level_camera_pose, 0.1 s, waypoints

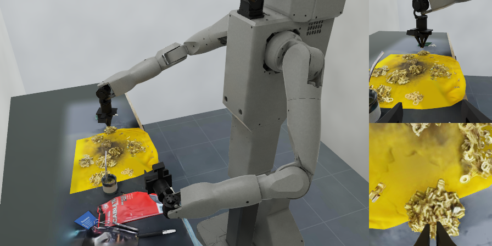R -419 1082 1566, 0 100 1, -100 0 8, 6. L -133 949 1043, -41 0 91, 91 -1 41, 53. Base. Camera 1138, 0 57 83, 100 0 0
R395771641500600501400500508006 L467737511459500591591499541053 B500500500

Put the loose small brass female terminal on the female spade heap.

R395772642499600501400499508000 L467737511459500591591499541052
